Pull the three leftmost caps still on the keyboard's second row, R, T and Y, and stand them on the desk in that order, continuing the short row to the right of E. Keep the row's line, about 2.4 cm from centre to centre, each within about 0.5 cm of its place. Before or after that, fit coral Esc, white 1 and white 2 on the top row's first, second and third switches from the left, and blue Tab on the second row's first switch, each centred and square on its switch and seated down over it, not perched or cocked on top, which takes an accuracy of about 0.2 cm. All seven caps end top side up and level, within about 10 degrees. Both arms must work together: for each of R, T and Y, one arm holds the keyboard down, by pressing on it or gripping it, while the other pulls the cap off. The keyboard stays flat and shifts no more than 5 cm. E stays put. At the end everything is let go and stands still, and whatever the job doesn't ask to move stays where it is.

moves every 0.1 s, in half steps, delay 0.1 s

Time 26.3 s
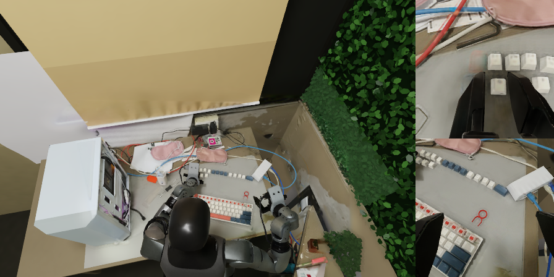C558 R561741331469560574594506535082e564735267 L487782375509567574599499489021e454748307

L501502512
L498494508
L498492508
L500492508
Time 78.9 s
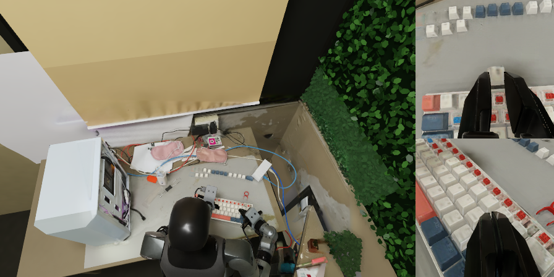C558 R540779324439543567573497569000e547746254 L506775350518566573597502474013e461754295

R504516490492502500500 L489518603500488496490
R502514490492502500500 L496518590502488494490
R502514492492502500500 L501514564502490496490
R502514492492502500500 L504506548504492494490
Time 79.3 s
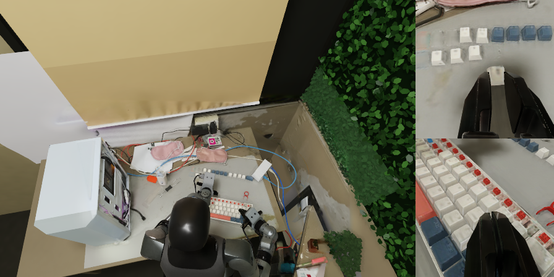C558 R540779324439543567573497569000e547746254 L505780362513568572598502479013e463751302

R502514490492502500500 L509494528506496494490
R502514490492502500500 L509486520506498494490
R502514492492502500500 L513478513506500494490
R502516490492502500500 L513476513506500494490
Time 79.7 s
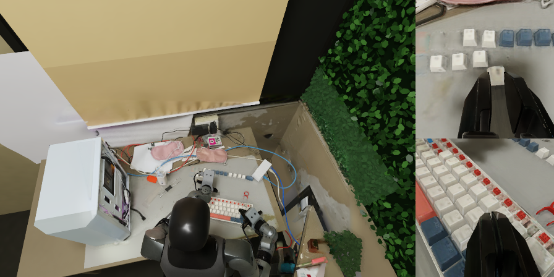C558 R540779324439543567573497569000e547746254 L504782364512568572598503481013e464750303

R502514490492502500500 L513476511508500494490
R502514492492502500500 L511476512508500494490
R502514492492502500500 L508480510506500494490
R502514490492502500500 L506486506
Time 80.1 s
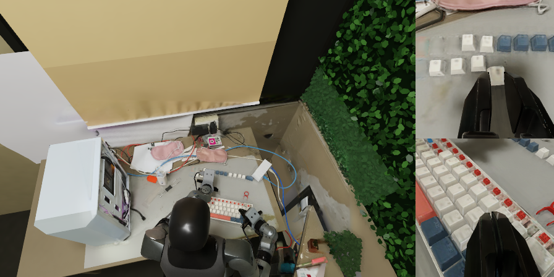C558 R540779324439543567573497569000e547746254 L505780365513567573598501481013e464749304

R502514492492502500500 L504492504
R502514490492502500500 L502496500
R504516490492502500500
R504514492492502500500
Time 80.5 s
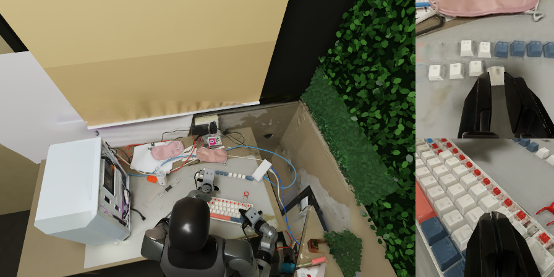C558 R540779324439543567573497569000e547746254 L506779366514566574598500481013e464749304

R502514490492502500500
R502514490492502500500
R502514492492502500500 L502508508
R502514490492502500500 L505516518
R502514490492502500500 L505522522
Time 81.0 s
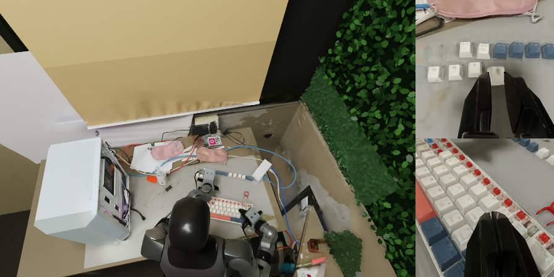C558 R540779324439543567573497569000e547746254 L507780368515566574598499481013e465748305

R502514492492502500500 L501526522
R502516490492502500500 L501524516
R502516490492502500500 L500522510
R502514492492502500500 L500518504
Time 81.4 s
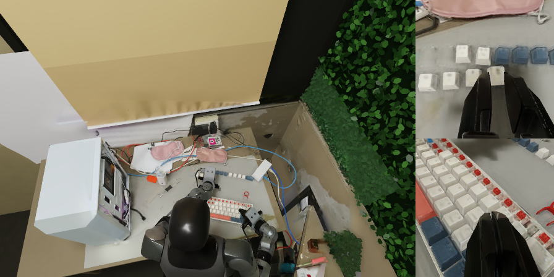C558 R540779324439543567573497569000e547746254 L507784370514566573598499482013e466747306

R502514492492502500500 L500514502
R502514492492502500500 L502508502
R502514492492502500500 L502504500
R502514492492502500500 L502502500502502502514
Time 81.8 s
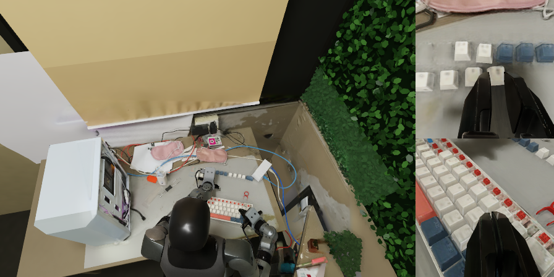C558 R540779324439543567573497569000e547746254 L507786370514566573598499482013e467747306

R502514490492502500500 L502500502502502502505
R502514490492502500500
R502514492492502500500
R502514490492502500500
